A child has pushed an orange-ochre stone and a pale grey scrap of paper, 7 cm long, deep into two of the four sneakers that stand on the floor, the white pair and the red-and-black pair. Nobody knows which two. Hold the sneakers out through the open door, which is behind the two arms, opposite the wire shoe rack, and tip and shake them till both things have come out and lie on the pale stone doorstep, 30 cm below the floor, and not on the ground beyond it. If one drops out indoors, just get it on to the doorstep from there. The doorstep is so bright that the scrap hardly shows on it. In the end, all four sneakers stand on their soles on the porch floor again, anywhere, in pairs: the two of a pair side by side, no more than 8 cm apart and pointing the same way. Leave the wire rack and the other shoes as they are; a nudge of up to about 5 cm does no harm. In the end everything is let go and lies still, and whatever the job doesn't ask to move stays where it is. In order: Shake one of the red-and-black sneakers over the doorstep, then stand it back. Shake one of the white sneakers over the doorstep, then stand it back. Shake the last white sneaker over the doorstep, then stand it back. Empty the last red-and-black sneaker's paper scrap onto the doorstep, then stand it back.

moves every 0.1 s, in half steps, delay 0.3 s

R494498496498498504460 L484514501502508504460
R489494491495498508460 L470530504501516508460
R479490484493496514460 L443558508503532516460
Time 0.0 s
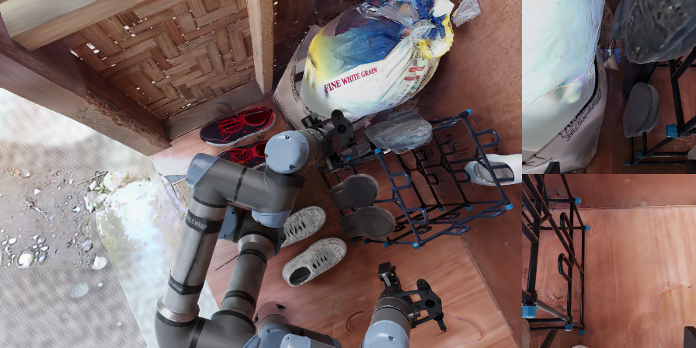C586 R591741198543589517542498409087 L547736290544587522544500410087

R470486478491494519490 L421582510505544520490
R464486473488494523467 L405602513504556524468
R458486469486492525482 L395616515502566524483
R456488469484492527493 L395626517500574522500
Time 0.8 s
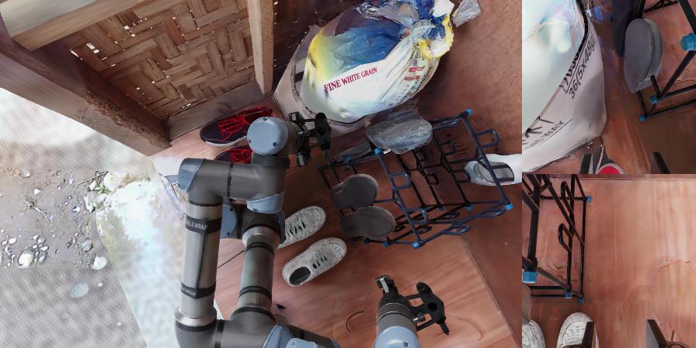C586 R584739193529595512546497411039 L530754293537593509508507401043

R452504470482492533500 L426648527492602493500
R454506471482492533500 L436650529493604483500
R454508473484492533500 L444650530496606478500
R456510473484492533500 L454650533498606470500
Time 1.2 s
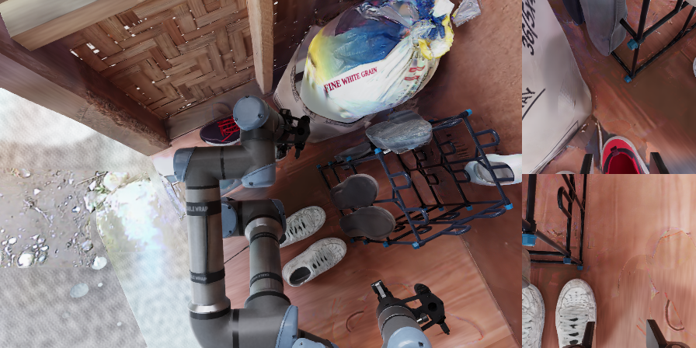C586 R579739190516599506549497413040 L519771296533594493468504405043

R456510473484494533500 L460650533501604464500
R458510475484494531500 L469644534503600462500
R460510475484494529500 L478638532505594458500
R467508480486496525500 L484616527507578462500
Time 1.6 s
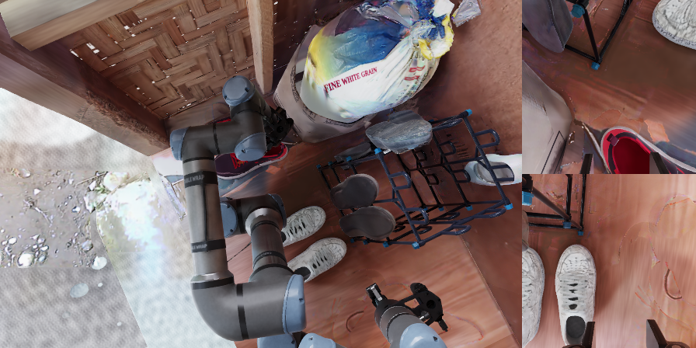C586 R573740186502600499553498415040 L513789300535590475431507428043

R473508484488496521500 L490596521506564468500
R483504489493498516500 L493566514506542478500
R488502493495498510500 L497542508503526486500
R494502496 L498524504503514492500
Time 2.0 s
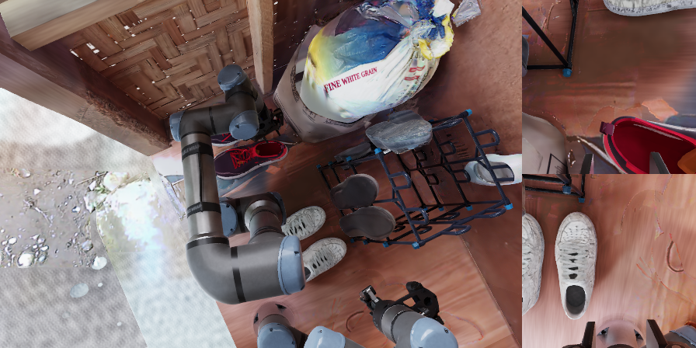C586 R569741184491599493555499416040 L510804304537585463412521458043

R496500498 L500512502500506496500
L500506502
hold
hold
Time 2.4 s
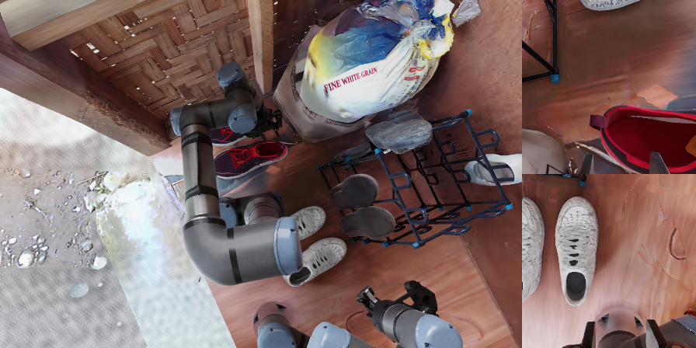C586 R567741183487599491555500417040 L510809305538584461409526468043

hold
hold
hold
hold
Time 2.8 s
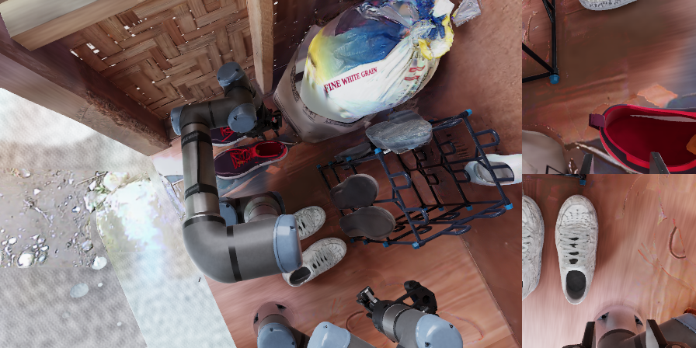C586 R567741183487599491555500417040 L510810305538583460409527468043

L508506495
L515514491
L523522486
L529528482
L531530482
L533530480
L531530482
L525524486
